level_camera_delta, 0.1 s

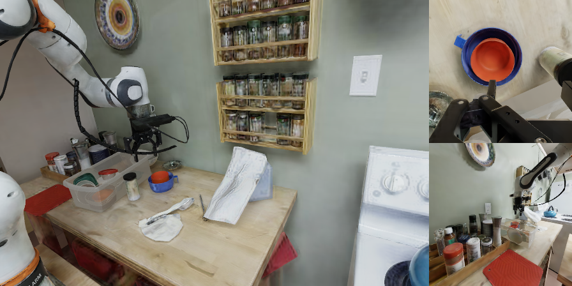R -304 373 875, -4 100 -3, -77 -5 -64, 76. Camera 524, -3 35 93, 100 8 0

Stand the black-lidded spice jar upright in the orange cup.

R469501473503482498501
